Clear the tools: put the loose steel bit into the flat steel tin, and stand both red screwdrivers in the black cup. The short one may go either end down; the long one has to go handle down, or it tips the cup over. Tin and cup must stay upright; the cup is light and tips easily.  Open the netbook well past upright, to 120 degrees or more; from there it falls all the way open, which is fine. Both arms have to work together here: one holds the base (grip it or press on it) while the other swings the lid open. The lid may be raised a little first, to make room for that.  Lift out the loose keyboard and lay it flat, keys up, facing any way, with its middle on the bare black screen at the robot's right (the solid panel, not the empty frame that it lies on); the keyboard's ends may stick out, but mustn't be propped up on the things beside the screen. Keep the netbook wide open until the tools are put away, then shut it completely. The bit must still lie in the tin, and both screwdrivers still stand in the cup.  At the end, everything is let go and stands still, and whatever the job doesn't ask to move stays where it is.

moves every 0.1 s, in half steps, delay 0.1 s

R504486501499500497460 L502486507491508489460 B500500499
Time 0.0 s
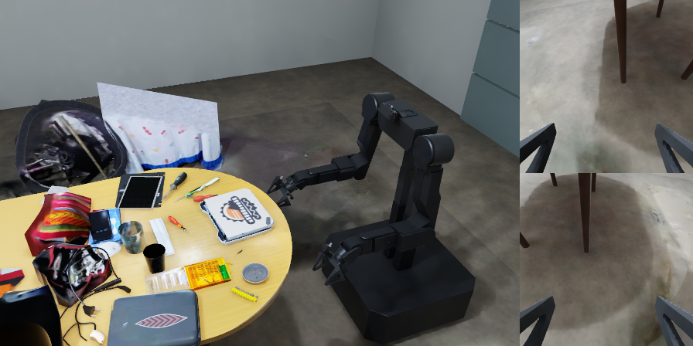C535 R522866715420557481467486593099e629839760 L566863585425554461464516592099e678839620

R508474503496500494460 L504472520484518478460
R508458503493502495460 L499452521480524478460
R505454510495502496460 L499442516477524481460
R507458509495502496467 L493444519479524482471
R507458511495502496483 L495446521479524480488
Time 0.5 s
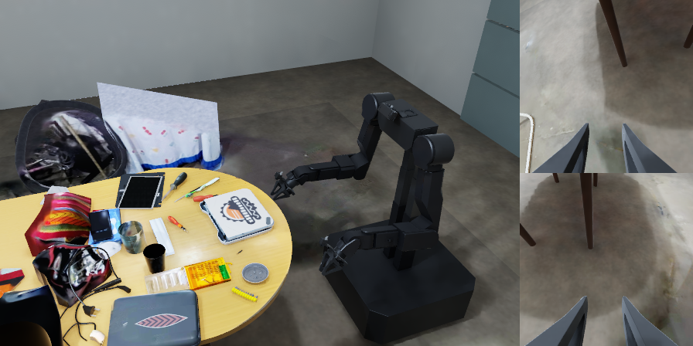C535 R524860714424562480467491594026e629839760 L569859589433565465484534593027e679836612

R506458513495502496500 L495446520479526480500
R506458515494502498500 L497446520481528481500
R506458513495502496500 L497446520481528481500
R506458513497502497500 L497448520481528483500
R505454510494502498500 L497448522484528484500
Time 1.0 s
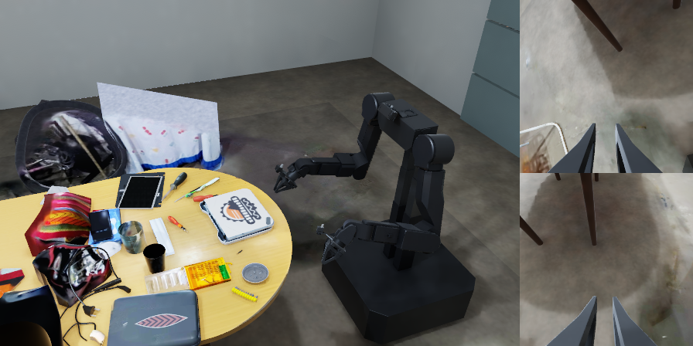C535 R526853716428566479468496595015e630839760 L570851593440574468512547587019e676831602

R504454512495502496500 L499450521485528482500
R504454514497502497500 L497450520483528481500
R500450511496502499500 L497450520483530481500
R497446509494504500500 L497454522487532483500
R497446509494504500500 L498456518487530483500
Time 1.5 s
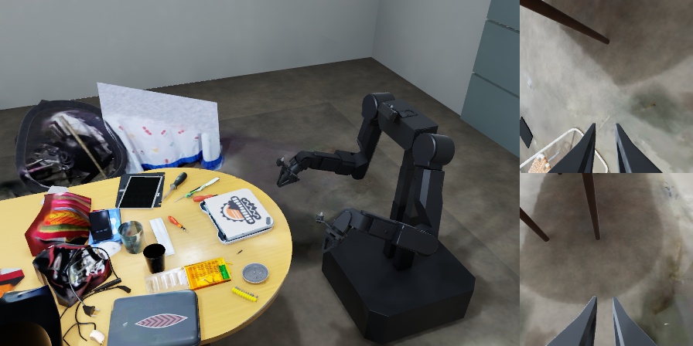C535 R530845717433571477470502595015e629838760 L571840599449582475547551572019e667823590

R501448509494502498500 L498456518485530482500
R501450509494502498500 L497458522487532483500e454430437
R500448511496504499500 L497460522487530483500e451390409
R502448511496504499500 L501462509481532481500
R503448510496502501500 L500462517483534481500
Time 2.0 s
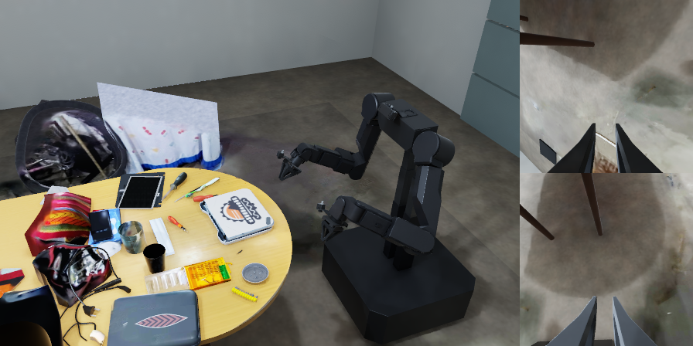C535 R533836719437574476473507596015e626838760 L571831605459589481573545551019e656806576

R504452512496502501500e478490520 L500468525487534483500e444392455
R506452515496502499500e476488526 L500472523487536483500
R508452513499500497500 L498470518489534483500
R509452503494500498500 L494474530493532483500e443420493
R509454505494502500500 L490474524491532482500e441418499
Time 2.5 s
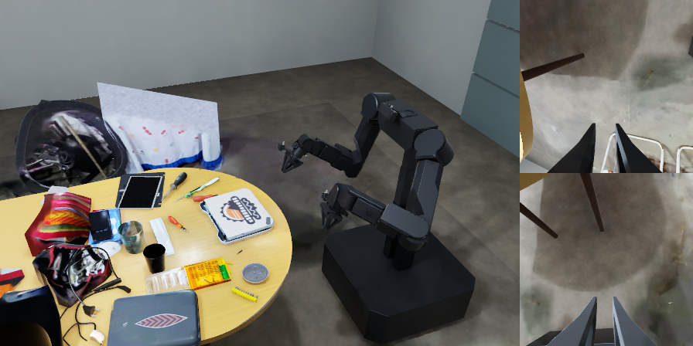C535 R536828722442577475476512596015e622836764 L572823613468594487592535521019e644783567

R511456512496504499500e460462577 L490476524491534482500
R512456513496502499500e440430630 L488482528493532485500
R516460520508494501500 L486484540497534484500e438438521
R519462511503498499500 L485482543497536484500e436428524
R523468502499498497500e451426578 L480476533494534487500
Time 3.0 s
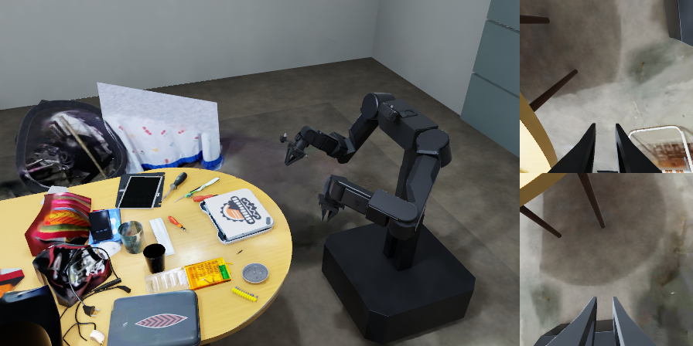C535 R540820725445579474481519596015e613825782 L572817620479598492598520490019e631767568

R521466512503496499500 L482486538496534486500
R523468514501498498500 L483492543499536485500
R527472507497498497500e474438550 L481492542501536485500e441444543
R528474512501498496500e476436551 L477484541502534488500e444440546
R526472517503498499500 L476480532497534490500
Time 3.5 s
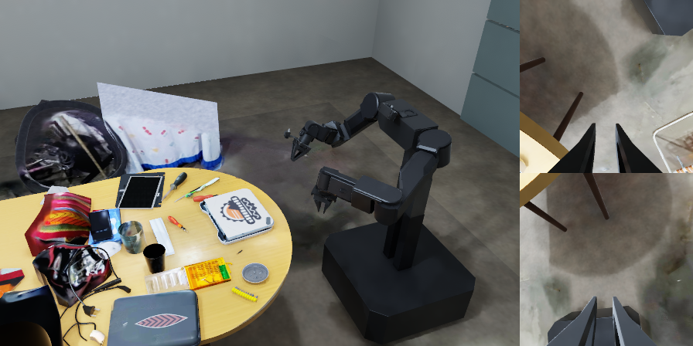C535 R547815728450582473484522596015e606810797 L570814629491600498590507458019e618755576

R528476510497498497500 L479488541502534488500
R531480513498500495500e491450537 L482492547505534487500
R519486511e486448533 L483492530504518495500
R514486507502498501500 L483478526501516498500
R517486506499498497500 L487490525502524494500
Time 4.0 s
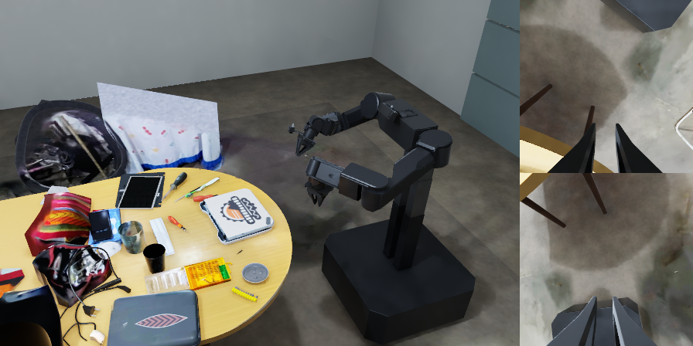C535 R553811732453584473487524596015e604799805 L566812636500600502577501436019e609747585

R518486508499498497500e492460523 L497480539503528492500
R509488510e488454523 L502486532500520500500
R507488509504500501500 L504498525501516498500
R510488501 L504502520502516494500e488476521
R509488503500498500500 L503498528502518494500e485456531
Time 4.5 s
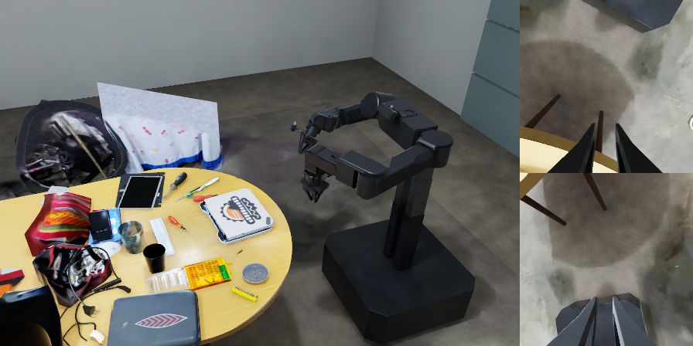C535 R557810734455585472489526596015e603792809 L564810640505600506568501427019e606738590

R508488507e492458518 L498492525498520499500
R510490508501500498500e489452519 L498490523501518498500
R505484510 L503498516499514497500e492450535
R503490499 L505500510496510501500e492460529
R503498497 L499496502493506502500
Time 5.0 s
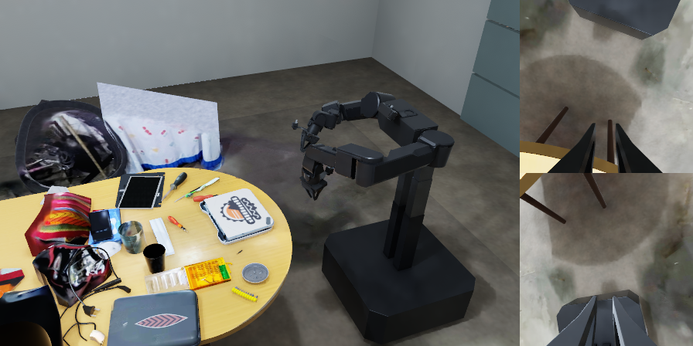C535 R559808735456585472489526596015e603787812 L564809644509599509560501420019e604729595

L502502507
L500504506
L502504507
L500502506
L502502505
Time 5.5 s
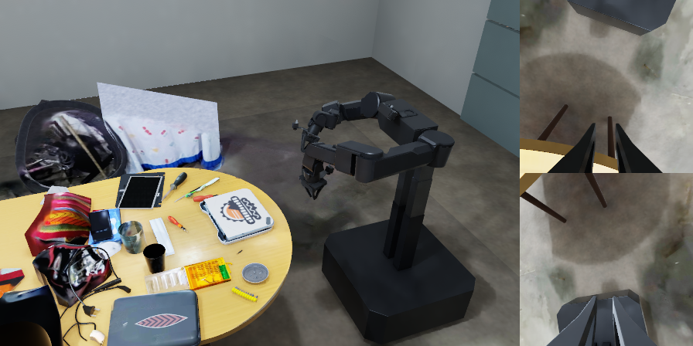C535 R559808735456586472489526596015e602787812 L563808644508599507559500419019e603727597

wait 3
B505500501
B510500503
B515500504
B519500505
B520500505
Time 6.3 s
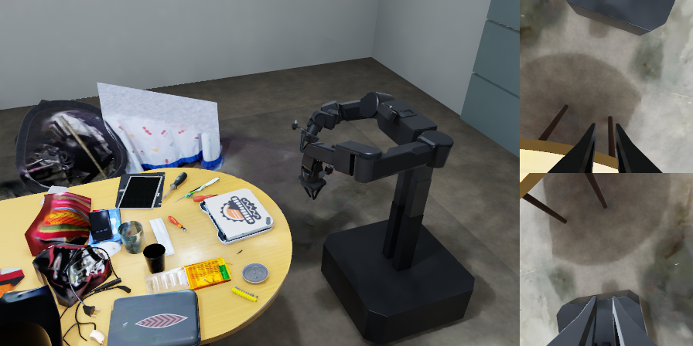C535 R557808734456585472488526596015e600786811 L562808644508599506559500419019e602727597

B520500505
B520500505
B520500505
B520501505
B520501505
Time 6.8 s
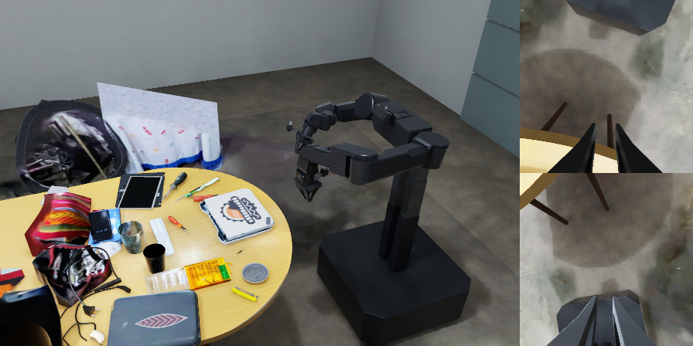C535 R551808730457585471487526596015e593786808 L557808640508599507560500420019e598727593

B521501505
B521501505
B521501505
B520501505
B520501505
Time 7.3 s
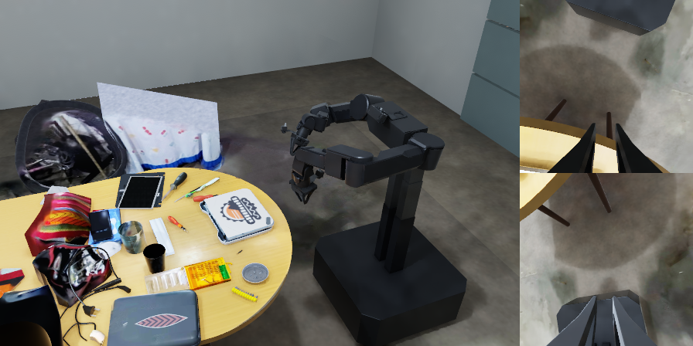C535 R545808727457585471486526596015e586786805 L552808637508599507561500421019e593727590

B520501505
B520502505
B520502505
B520502505
B521502505
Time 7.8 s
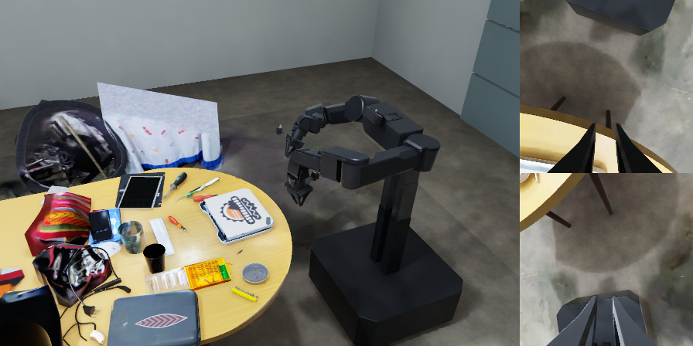C535 R539808723457585470485526595015e579786802 L548808633508599507562500421019e589727587

B521501505
B521501505
B520501505
B520501505
B520502505
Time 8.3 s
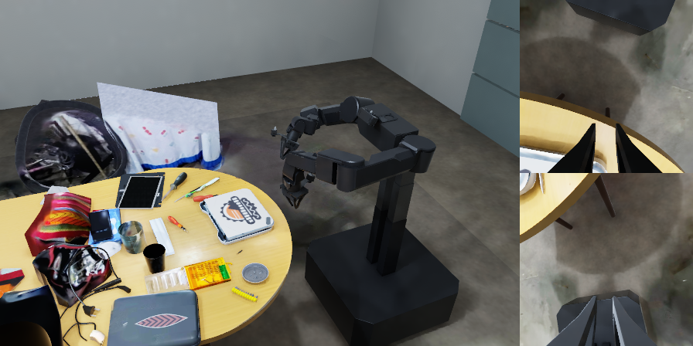C535 R533808719458585470483526595015e572786798 L543808629508599507563500422019e585727584

B520502505
B520502505
B521502505
B521501505
B521501505
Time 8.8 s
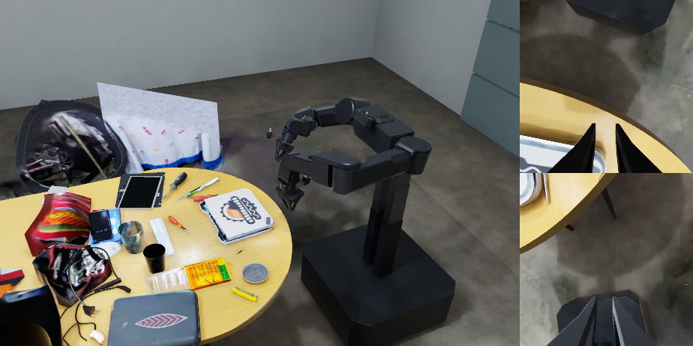C535 R527808715458585469482526595015e565786795 L538808625508599507564500423019e581727580

B520501505
B520501506
B520502505
B520502505
B520502505
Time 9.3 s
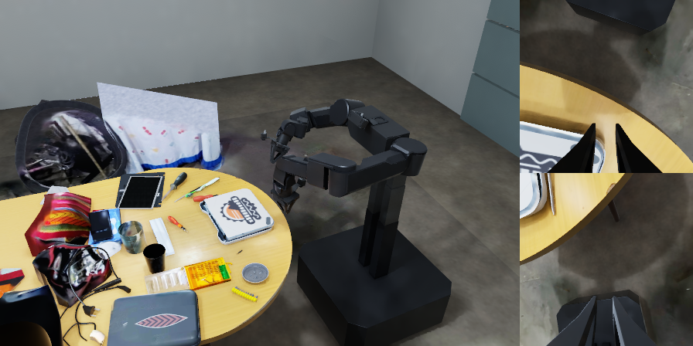C535 R522808711459585468481526595015e559786791 L534808621508599507565500424019e577727577

B520501505
B520501505
B521501505
B521501505
B521502505
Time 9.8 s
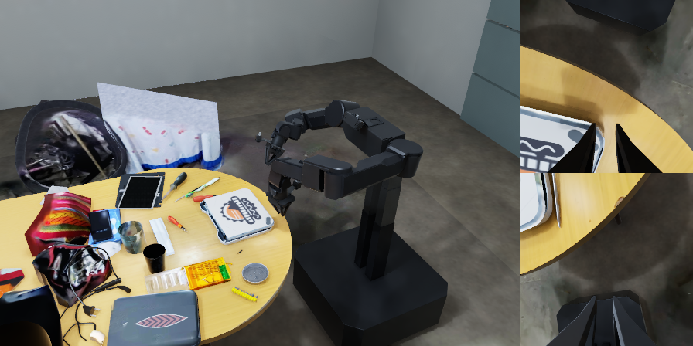C535 R516808707459585468480526594015e552786787 L529808617508599507566500425019e573727574

B521502505
B520502505
B520501505
B520501505
B520501505
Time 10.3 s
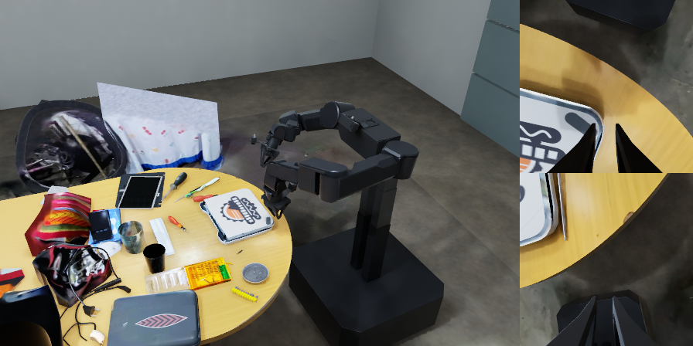C535 R510808702459585467478526594015e545786783 L524808613508599507567500426019e569727570

B520501505
B521501505
B521502505
B521502505
B521502505
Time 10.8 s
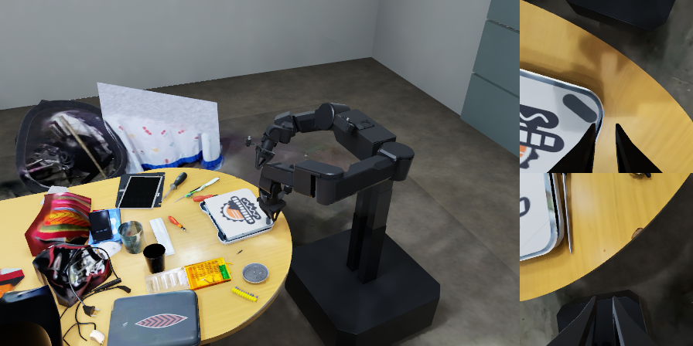C535 R505808698460585467477526594015e538786780 L520808609508599507568500426019e565727567

B520501506
B520501506
B520501505
B520501505
B520502505
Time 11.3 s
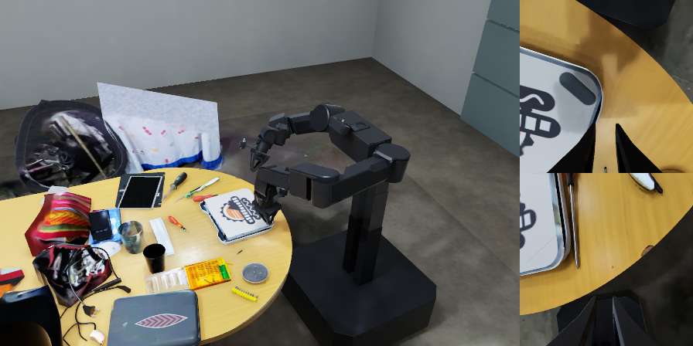C535 R499808693460585466476526594015e532786775 L516808605508599508569500427019e561727563

B521502505
B521502505
B521501505
B521501505
B520501505
